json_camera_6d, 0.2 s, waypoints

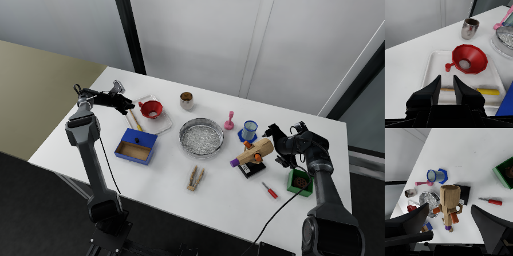R 297 71 841, -17 14 98, 45 89 -5, 91. L -307 -119 1134, 64 6 77, 54 68 -50, 27. Camera 928, -1 -58 -82
{"right": {"position": [0.297, 0.071, 0.841], "rotation": [0.877, -0.429, 0.216, 0.449, 0.892, -0.050], "gripper": 0.091}, "left": {"position": [-0.307, -0.119, 1.134], "rotation": [0.553, -0.729, -0.404, 0.537, 0.682, -0.496], "gripper": 0.027}}

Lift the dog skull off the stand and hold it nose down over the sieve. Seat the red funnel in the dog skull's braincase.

{"right": {"position": [0.291, 0.074, 0.872], "rotation": [0.880, -0.425, 0.210, 0.444, 0.895, -0.049], "gripper": 0.092}, "left": {"position": [-0.292, -0.119, 1.150], "rotation": [0.550, -0.730, -0.406, 0.538, 0.682, -0.496], "gripper": 0.026}}
